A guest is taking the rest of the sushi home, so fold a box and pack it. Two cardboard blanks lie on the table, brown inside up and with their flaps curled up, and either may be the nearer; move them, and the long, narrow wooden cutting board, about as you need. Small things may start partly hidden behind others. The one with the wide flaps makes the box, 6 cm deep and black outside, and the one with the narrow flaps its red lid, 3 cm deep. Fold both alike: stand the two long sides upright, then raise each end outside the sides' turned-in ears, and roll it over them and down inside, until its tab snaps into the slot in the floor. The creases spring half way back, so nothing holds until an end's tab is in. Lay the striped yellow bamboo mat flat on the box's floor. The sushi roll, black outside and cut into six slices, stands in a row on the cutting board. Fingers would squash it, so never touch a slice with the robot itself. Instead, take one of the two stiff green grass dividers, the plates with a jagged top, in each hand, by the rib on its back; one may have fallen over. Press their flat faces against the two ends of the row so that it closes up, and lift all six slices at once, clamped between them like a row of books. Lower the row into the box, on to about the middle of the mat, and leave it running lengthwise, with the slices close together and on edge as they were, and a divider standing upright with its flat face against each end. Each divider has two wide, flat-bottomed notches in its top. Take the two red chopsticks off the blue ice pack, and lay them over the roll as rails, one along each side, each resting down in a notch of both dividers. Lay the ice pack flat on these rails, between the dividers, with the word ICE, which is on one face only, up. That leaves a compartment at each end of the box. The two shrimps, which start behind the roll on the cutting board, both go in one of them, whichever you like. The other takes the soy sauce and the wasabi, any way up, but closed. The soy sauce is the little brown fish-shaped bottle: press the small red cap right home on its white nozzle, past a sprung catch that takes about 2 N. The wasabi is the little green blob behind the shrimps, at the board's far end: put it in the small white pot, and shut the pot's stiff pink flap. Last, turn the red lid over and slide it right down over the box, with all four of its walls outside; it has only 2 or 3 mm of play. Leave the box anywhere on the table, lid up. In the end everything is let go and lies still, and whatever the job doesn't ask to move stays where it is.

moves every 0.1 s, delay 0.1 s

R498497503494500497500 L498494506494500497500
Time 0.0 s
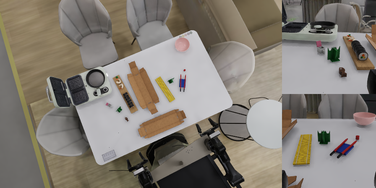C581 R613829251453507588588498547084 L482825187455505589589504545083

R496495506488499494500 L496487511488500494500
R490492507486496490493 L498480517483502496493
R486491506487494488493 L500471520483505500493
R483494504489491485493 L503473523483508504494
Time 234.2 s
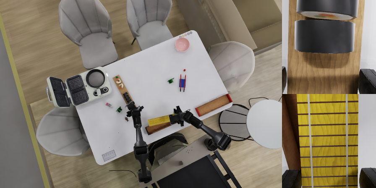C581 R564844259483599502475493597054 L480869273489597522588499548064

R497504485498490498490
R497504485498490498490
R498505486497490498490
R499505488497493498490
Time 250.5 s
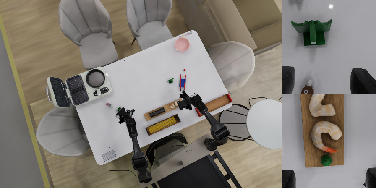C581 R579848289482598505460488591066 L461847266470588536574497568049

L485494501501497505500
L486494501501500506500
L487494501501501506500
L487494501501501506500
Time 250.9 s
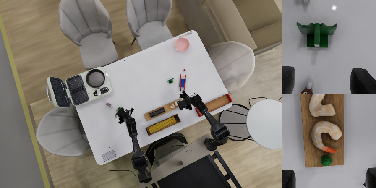C581 R579848289482598505460488591066 L460847266469588535569496572049

L488494501500502506500
L488494501500502506500
L488494501500502506500
L488494501500502506500
L488494501501502506500
L488494501501502506500
L489495501501502505500
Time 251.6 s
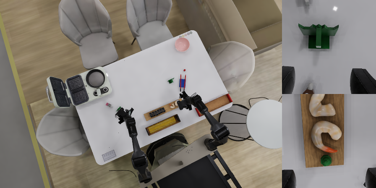C581 R579848289482598505460488591066 L459847266468588534569497572049

L491495501501502504500
L492495501501502504500
L492495502501502504500
L493495502501502504500
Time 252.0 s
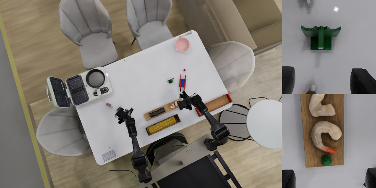C581 R579848289482598505460488591066 L459846265467588534569498572048

L493495502501502504500
L493495502501502504500
L493495502501502504500
L493495502501502504500
L493496502501501503500
L495496502
L497497501
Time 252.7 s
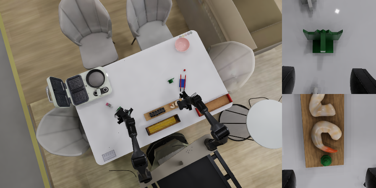C581 R579848289482598505460488591066 L458846266466587534570499571048

L499498501
L499499501
L499499501
L499498501
L499498501
L499498501
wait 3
R493511498498500497500
R487521496497500494500
R483529494495500492495
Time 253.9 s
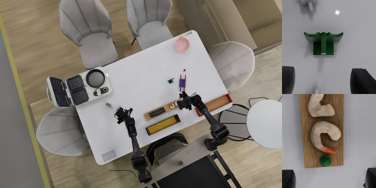C581 R579848290482598505460488591066 L457845266465587535570500571048

R482529493495500492495
R487520495497501494500
R493516496498501495500
R496514497500500496500
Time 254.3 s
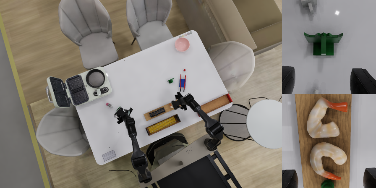C581 R573858288489599499460496592062 L457845266465587535570500571048

R498510497500500497500
R499510498
R501510497
R502511496
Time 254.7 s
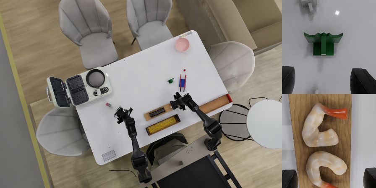C581 R572862288490600499460497592062 L457845266465587535570500571048

R503508495
R503508495
R502508495
R502510495
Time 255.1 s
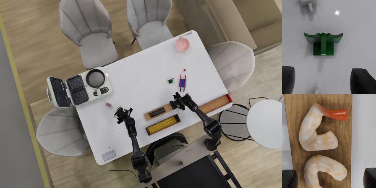C581 R571864289490600499461497592062 L457845266465587535570500571048

R503510495
R503507495
R503504495
R503502495
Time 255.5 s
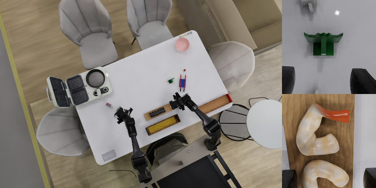C581 R571867289490600499461497592062 L457845266465587535570500571048

R503501495
R503501495
R502501495
R502501495
R502501495
R502501495
R502501495
R502501496
R502501496
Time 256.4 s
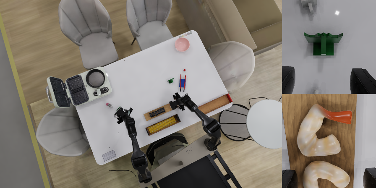C581 R571867288491600500460496592062 L457845266465587535570500571048

R502501497
R502501497
R501501498
R501500498
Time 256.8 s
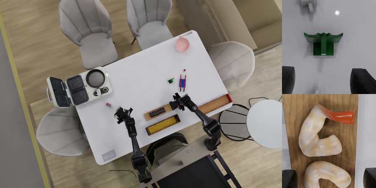C581 R571867288491600500460496591062 L457845266465587535570500571048

R501500498
R501501498
R501501498
R501500498
R501500498
R501500498
R501501498
R501500498499500499495
R501500498499500499495
R501500499500500500491
R501500500500500500491
R500500500500500500491
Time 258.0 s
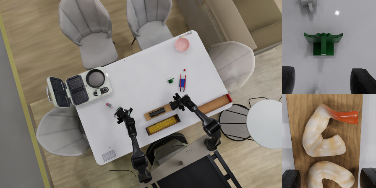C581 R572867287492600499460498592053 L457845266465587535570500571048

R500500501500500500491
R500500502500500500491
R500500502501500500491
R500499502501500500495
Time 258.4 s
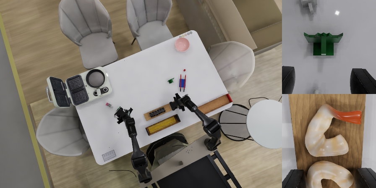C581 R572867287492600499460498592045 L457845266465587535570500571048

R499499502501500501495
R500500502500500500495
R500500502500500500506
R500499502
